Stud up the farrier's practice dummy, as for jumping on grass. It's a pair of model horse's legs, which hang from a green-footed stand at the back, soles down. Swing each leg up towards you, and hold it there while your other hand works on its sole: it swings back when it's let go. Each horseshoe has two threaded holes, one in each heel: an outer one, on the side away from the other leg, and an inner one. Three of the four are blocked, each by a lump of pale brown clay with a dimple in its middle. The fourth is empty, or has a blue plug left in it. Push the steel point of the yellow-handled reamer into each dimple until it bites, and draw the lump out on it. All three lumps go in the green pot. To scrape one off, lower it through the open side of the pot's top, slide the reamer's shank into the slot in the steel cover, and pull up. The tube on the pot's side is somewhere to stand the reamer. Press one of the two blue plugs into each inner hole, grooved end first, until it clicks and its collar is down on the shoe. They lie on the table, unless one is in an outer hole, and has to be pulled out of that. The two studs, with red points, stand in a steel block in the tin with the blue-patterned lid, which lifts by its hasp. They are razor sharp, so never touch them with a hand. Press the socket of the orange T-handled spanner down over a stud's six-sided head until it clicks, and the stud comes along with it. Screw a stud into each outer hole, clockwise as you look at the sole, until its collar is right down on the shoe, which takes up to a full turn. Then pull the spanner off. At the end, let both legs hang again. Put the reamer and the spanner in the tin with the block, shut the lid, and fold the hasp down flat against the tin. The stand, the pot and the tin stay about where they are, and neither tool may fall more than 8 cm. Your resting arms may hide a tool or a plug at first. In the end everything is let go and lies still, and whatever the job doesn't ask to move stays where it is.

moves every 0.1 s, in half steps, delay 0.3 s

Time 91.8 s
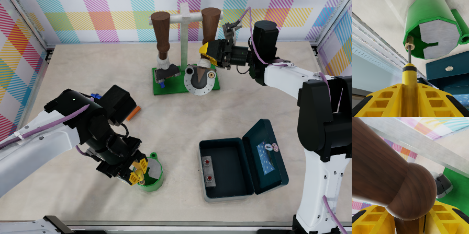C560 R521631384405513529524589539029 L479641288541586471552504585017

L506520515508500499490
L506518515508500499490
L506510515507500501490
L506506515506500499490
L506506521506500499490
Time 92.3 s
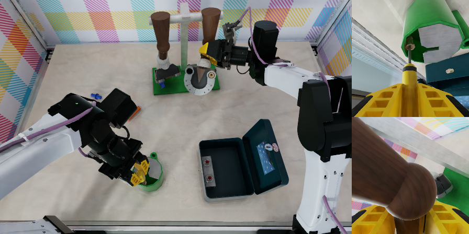C560 R521631384405513529524589539029 L480644288542586471552503585017

L510506526507500501490
L508504528507500501490
L511504534506500499490
L512504539508500499490
L514500540508500499490
L515496541510502498490
L517494545511502496490
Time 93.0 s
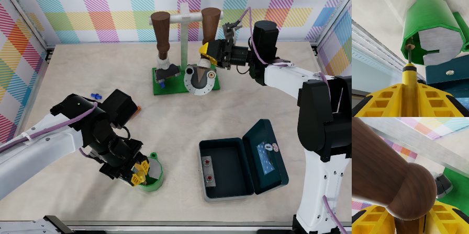C560 R521631384405513529524589539029 L480645288542586470552504586017

L514498543510502498490
L514498540510502498490
L514498543510502498490
L514496540510502498490
L512498536510504498490
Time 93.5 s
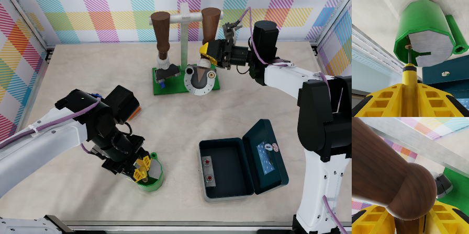C560 R521631384405513529524589539029 L480645291542586471551505586017

L512498530510504498490
L510498529510504498490
L508498528510504498490
L508498528510504498490
L508498528510502498490
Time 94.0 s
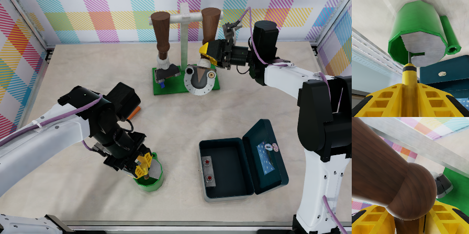C560 R521631384405513529524589539029 L481645293542586471551504586017

L510498526510502498490
L510498526508502499490
L510498526508502499490
L510498526508502499490
L510498526510502498490
L510498526508502499490
L507500523508502499490
L506500521508502499490
L506500521508502499490
L506500521508502499490
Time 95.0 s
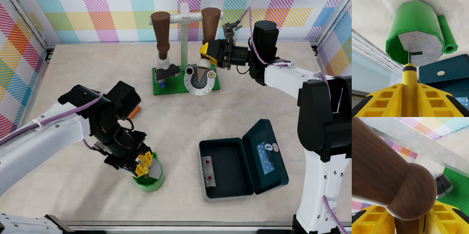C560 R521631384405513529524589539029 L482645294542586471551504586017

L505502519508502499490
L506500521508502499490
L506500521508502499490
L506500521508502499490
L506500521508502499490
L506502521508502499490
L503502518507502498490
L501502514
L501502511
L502502510
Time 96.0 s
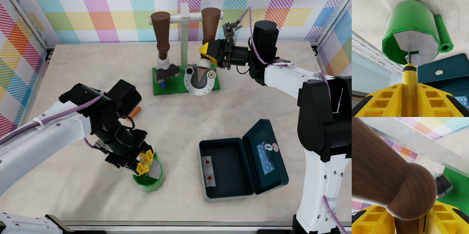C560 R521631384405513529524589539029 L482645295543586472551503586017

L502502510
L501490508
L501478508
L501468508
L497466500
L495466496
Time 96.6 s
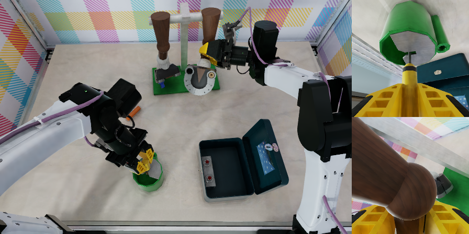C560 R521631384405513529524589539029 L483644296543586473551501586017

L495464496
L497462497
L495464493
L490454490495502506490
L490444487494502508490
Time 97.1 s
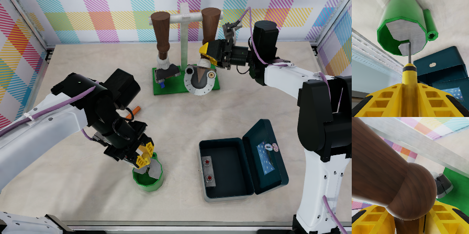C560 R521631384405513529524589539029 L483637298544586475551498586017

L499452502505508507490
L505468509512514507490
L515490523524522509490
L526500534531526510490
L534500543538530508490
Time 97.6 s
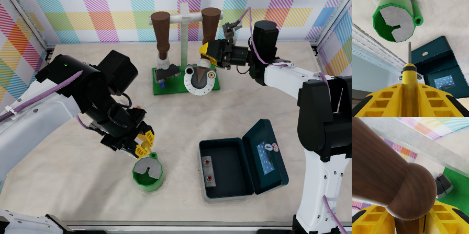C560 R521631384405513529524589539029 L485626300546586479552493585017

L543498555545530505490
L547494562550530502490
L552490566553530502490
L558486568553530502490
L561482571556528502490
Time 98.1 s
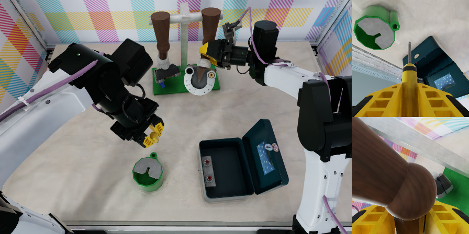C560 R521631384405513529524589539029 L490625307540591489565481574017

L565478569556528502490
L567474570557526500490
L572466569560526500490
L575464569560524500490
L578458566561522498490
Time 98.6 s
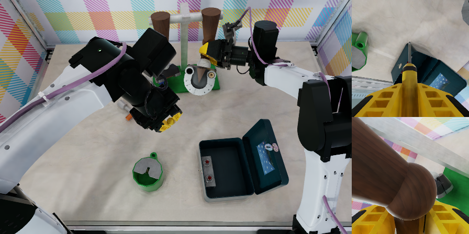C560 R521631384405513529524589539029 L501622317539592507576463553017

L579454565561520498490
L558462552548514498490
L555466553542512499490
L549472553538508498490
L546476548534508497490
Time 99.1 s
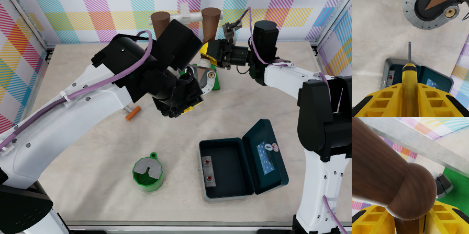C560 R521631384405513529524589539029 L513617326542587527583452528017

L538486542527506496490
L531490541521504496490
L530490540519502495490
L525490539517500495490
L522492536515500494490
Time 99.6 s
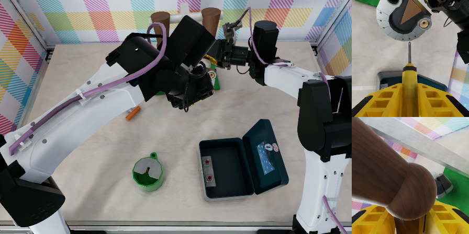C560 R521631384405513529524589539029 L518616332543583535585449517017

L521490535515500494490
L519492536515498494490
L518492538514498493490
L516490537512498495490
L515486533512498495490
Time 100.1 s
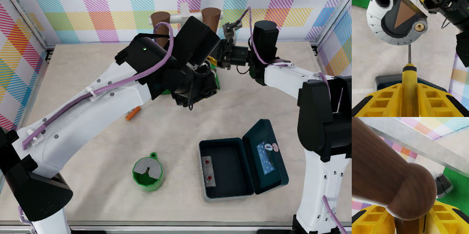C560 R521631384405513529524589539029 L521618335543583536585450515017

L514482527514498493490
L511484522512498495490
L511486522512498495490
L511486522512498495490
L511486522512498495490
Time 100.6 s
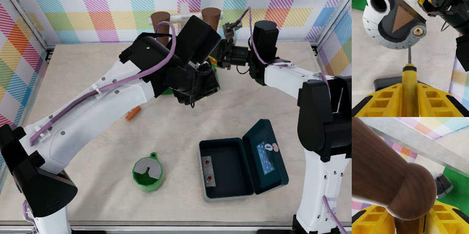C560 R521631384405513529524589539029 L522619337543582537585449515017

L509486520512498495490
L509486520512498495490
L508488519511498496490
L505490517508498496490
L504492514507498498490
L504492514507498498490
L504492514507498498490
L504492514507498498490
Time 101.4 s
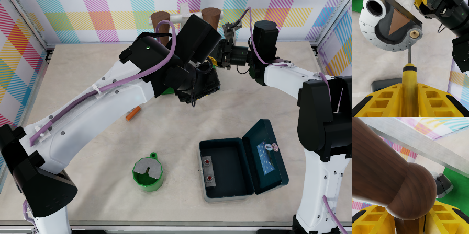C560 R521631384405513529524589539029 L523618338544581538584448514017

L504492514507498498490
L504492514507498498490
L505492512507500498490
L504494508
L502496507
L502498507
L501498506
L502498504
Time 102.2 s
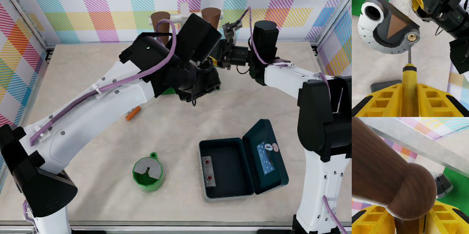C560 R521631384405513529524589539029 L523617339544580540584447513017

L502498504
L502498504
L502498504
L502500510
L505500517502498501490
L504506521
L501510521
L497512510
L496516515499498504490
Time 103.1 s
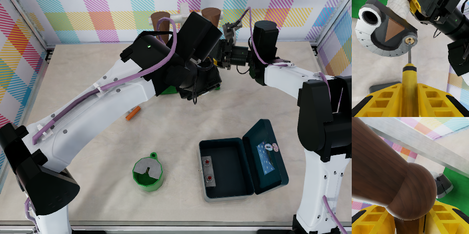C560 R521631384405513529524589539029 L524617341545579541584446512017

L498520519
L498522522
L497524526499496504490
L497528532500494503490
L499530533500494503490
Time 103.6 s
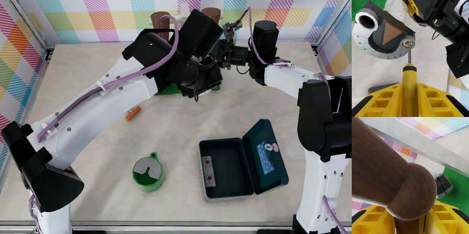C560 R521631384405513529524589539029 L524617341545579541584447512017

L499530533
L499530533
L499530533
L497530532
L497530532
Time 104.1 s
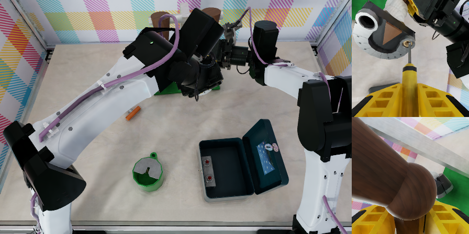C560 R521631384405513529524589539029 L524617341544580541584447512017

L497530532
L499530533
L497530532
L498520519
L495512506499496502490
L492504494500498500490
L490496481
L486498476
L483498473499498502490
L485494483
L488492490
L488496496
L492500501
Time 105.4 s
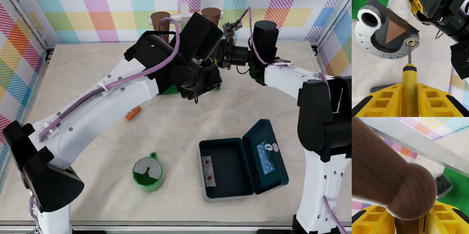C560 R521631384405513529524589539029 L524619341543580541585448512017

L492504506
L493508512500498500490
L492510509
L493514515
L492516519499496502490
L494518521
L493520525500494503490
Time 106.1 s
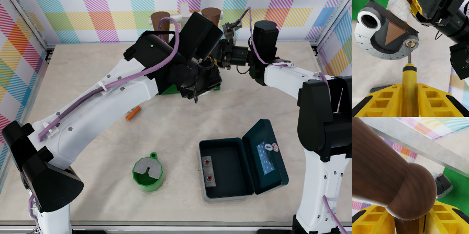C560 R521631384405513529524589539029 L524618341544580541584448512017

L490520528500494503490
L488520527500494503490
L488516521499494504490
L488518521499494504490
L488518521499494504490
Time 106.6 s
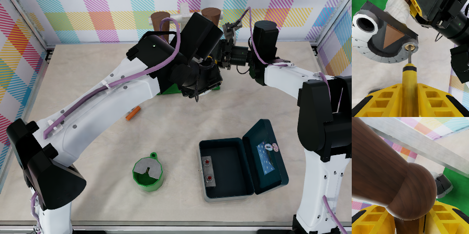C560 R521631384405513529524589539029 L524620343544580541584447512017

L488518521500494503490
L488518521500494503490
L488518521500494503490
L488518521500494503490
L488518521500494503490
L487510510500494503490
L486502501
L485496493
L483490483499496502490
L482484475
L481478466
L480470458
L479464449497498500490
L473456442
L471450435
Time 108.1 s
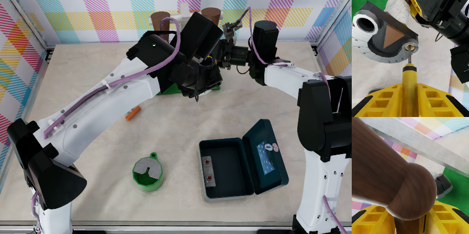C560 R521631384405513529524589539029 L524620343544580541584447512017

L465444420
L461446412492498501490
L443470412479492501490
L427496412463488501490
L436512424465488502490
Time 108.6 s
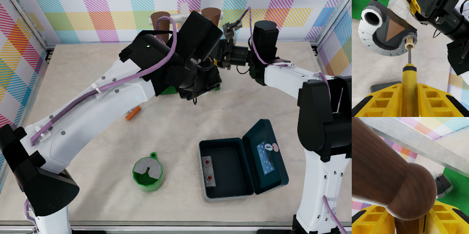C560 R521631384405513529524589539029 L523615338544580542584447512017

L434522420456488500490
L429524416450484498490
L441514421457488496490
L437508412454486496490
L436510404451484494490
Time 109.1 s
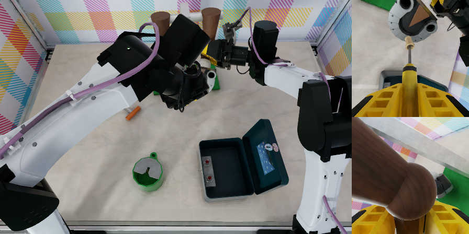C560 R521631384405513529524589539029 L513616330539585535584451525017

L446508412457488496490
L441508408453484495490
L439508401448482494490
L429512388441478496490
L427510381437476498490
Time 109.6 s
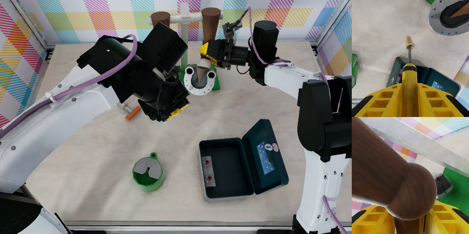C560 R521631384405513529524589539029 L503620323537590521580457543017

L432504377436474497490
L435504374434472495490
L436502373434472495490
L440500371433470497490
L448496374436472497490
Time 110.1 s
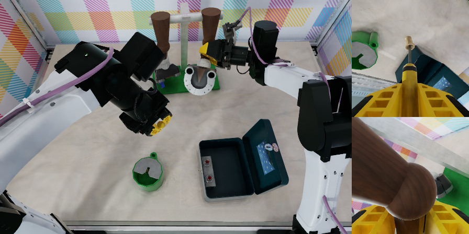C560 R521631384405513529524589539029 L492624313537593503571469564017

L455494381440474497490
L462492392447478498490
L472500408456484497490
L479508421463488498490
L484510430468492497490
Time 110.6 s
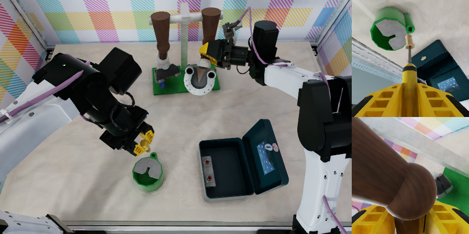C560 R521631384405513529524589539029 L483626301539591486558487580017

L490506440474494497490
L493502448480494496490
L495500452483496496490
L495502452484496495490
L497504453484496495490
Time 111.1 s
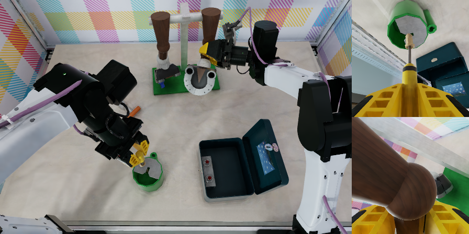C560 R521631384405513529524589539029 L481630296539589478554497584017

L497500453484496495490
L497492456484496495490
L495488455484498495490
L495486452484498495490
L495486452483498496490
